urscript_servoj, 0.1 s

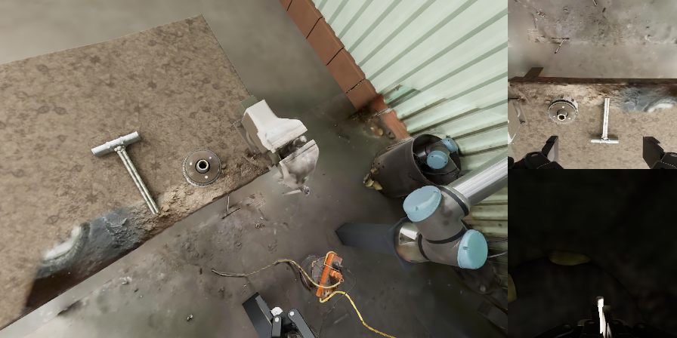R joints 5 -27 108 -152 -93 -5, 161 -746 82, -7 32 -94, 98 19 -1, 6. L joints 71 -126 112 -102 -81 -16, 377 369 807, 46 1 -89, 0 100 1, 88. Camera 525 341 1128, 4 -32 -95, -51 -82 26
servoj([0.0909, -0.4751, 1.8812, -2.6449, -1.6163, -0.0890]) # right
rq_move(236) # right
servoj([1.2448, -2.1924, 1.9486, -1.7816, -1.4088, -0.2837]) # left
rq_move(0) # left

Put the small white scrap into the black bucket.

rq_move(118) # right
